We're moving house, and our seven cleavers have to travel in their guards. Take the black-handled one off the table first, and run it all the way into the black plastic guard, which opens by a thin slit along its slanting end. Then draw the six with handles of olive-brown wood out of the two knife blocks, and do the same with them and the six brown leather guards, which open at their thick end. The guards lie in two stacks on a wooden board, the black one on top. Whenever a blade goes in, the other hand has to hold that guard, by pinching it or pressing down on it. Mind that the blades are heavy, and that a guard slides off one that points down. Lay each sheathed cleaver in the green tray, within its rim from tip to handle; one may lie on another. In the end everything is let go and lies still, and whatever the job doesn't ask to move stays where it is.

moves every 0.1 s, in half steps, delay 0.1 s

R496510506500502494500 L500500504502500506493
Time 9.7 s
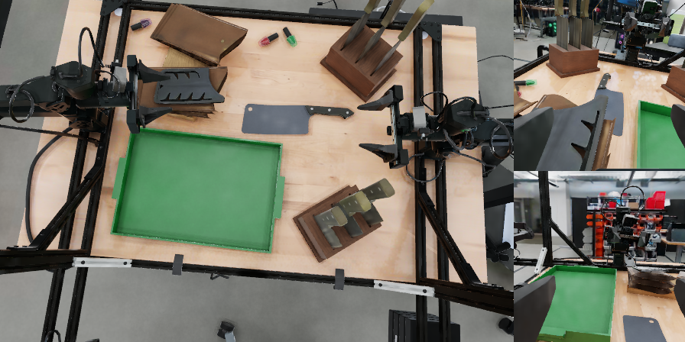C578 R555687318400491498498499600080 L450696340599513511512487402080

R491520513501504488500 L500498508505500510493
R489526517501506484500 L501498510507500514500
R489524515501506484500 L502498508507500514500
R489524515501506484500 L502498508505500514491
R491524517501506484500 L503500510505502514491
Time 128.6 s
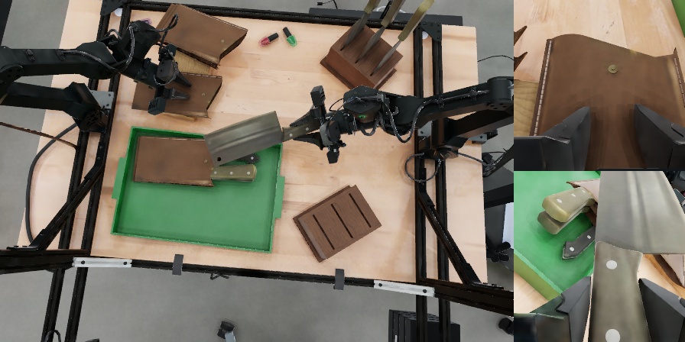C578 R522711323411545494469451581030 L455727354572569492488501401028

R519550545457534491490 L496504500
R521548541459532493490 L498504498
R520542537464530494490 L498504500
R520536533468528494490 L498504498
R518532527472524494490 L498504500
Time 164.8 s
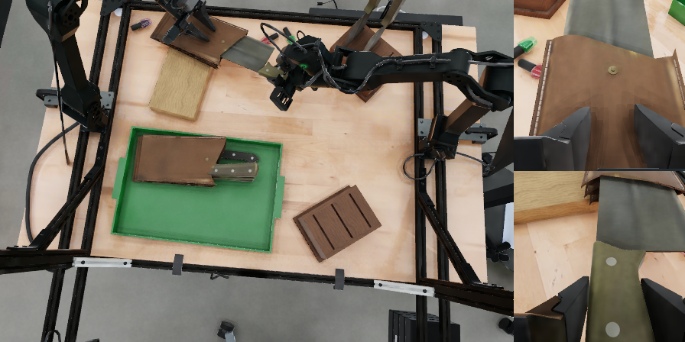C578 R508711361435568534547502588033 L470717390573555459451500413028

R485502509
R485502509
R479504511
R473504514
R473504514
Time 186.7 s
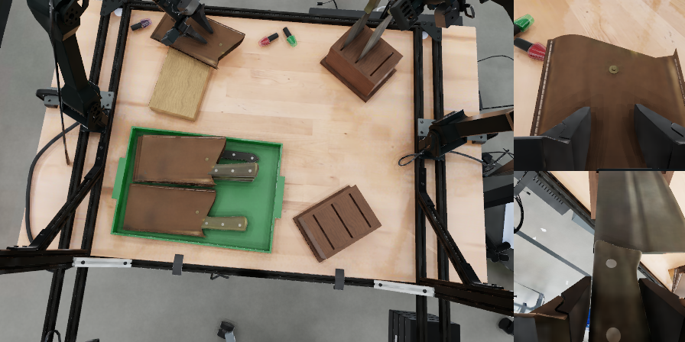C578 R575673386464586536431501428030 L467722391569562462452501412028

R500474500
R500472498
R500472498
R498468498502498502490
R498468498
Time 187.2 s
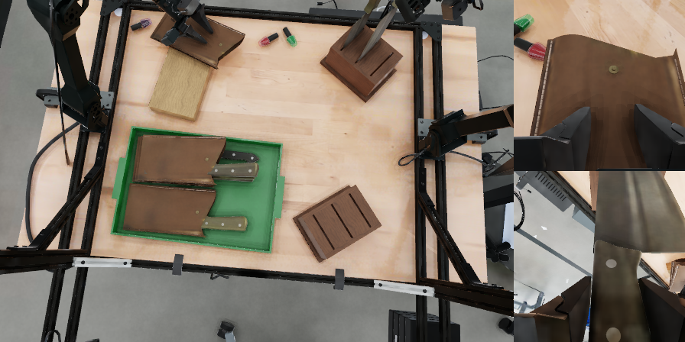C578 R575666386464586536431501428030 L467722391569562462452501412028

R498466498
R498468496502498500490
R500478498
R495486490504494502490
R491488481506488502490
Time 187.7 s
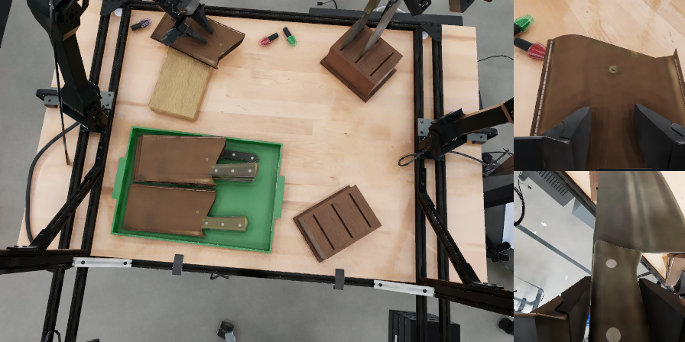C578 R575660385463585537432502427030 L467722391569562462452501412028

R488484475508486501490
R488482475510486503490
R491488481508490501490
R493490478508488501490
R492490474508486503490
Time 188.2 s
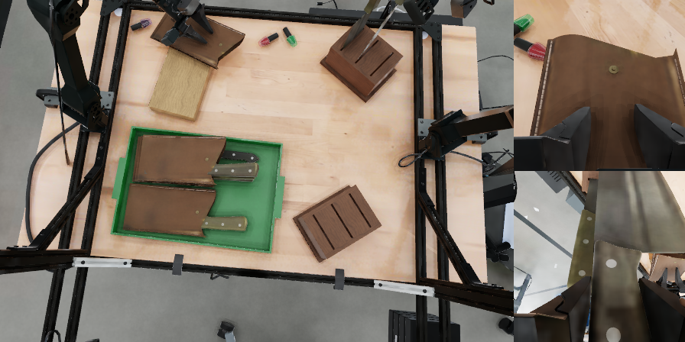C578 R572657380458582538440506421030 L467722391569562462452501412028

R490490473510486503490
R488490473510486503490
R491492477508488503490
R492492474510486503490
R492492472510486503490
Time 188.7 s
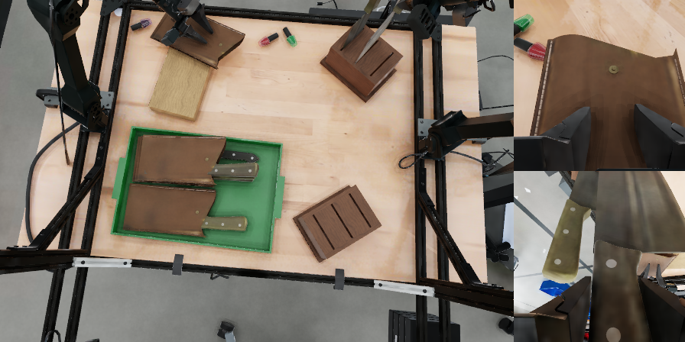C578 R570655374452579539449510415030 L467722391569562462452501412028

R492492470510484503490
R492492470510484503490
R495492476510488503490
R497494476510488503490
R496494472510486503490
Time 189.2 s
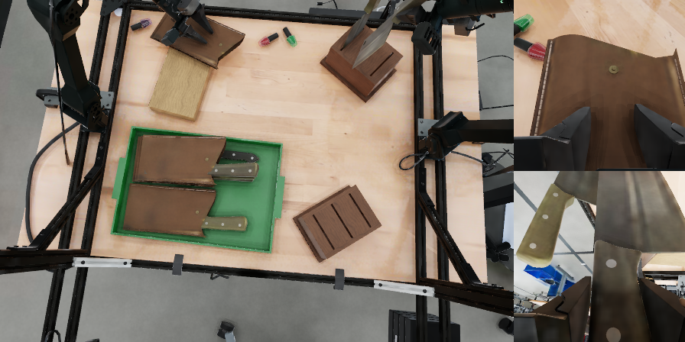C578 R569654367445574538459516410030 L467722391569562462452501412028

R496494470510484503490
R494494470510484503490
R497496478508488503490
R497494478508488503490
R499496478508488503490
